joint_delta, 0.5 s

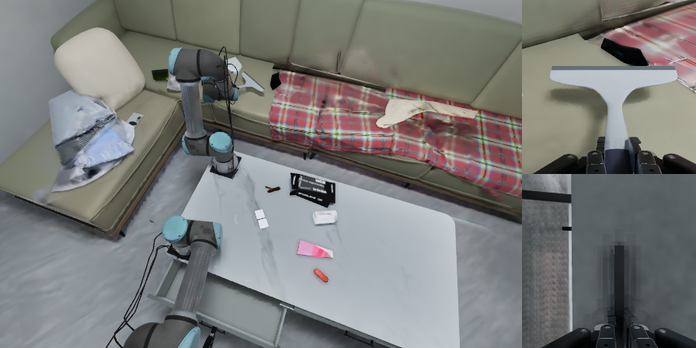R joints 14 -18 72 -56 -77 -89, 276 -573 57, 0 100 -3, 1 3 100, 11. L joints 195 -65 127 -187 -119 217, -155 811 256, 34 60 -72, 86 -51 -3, 28. Camera 463 -425 1453, -16 46 -87, 94 33 0

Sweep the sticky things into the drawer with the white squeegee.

R500500500500500500489 L490406460721524589472
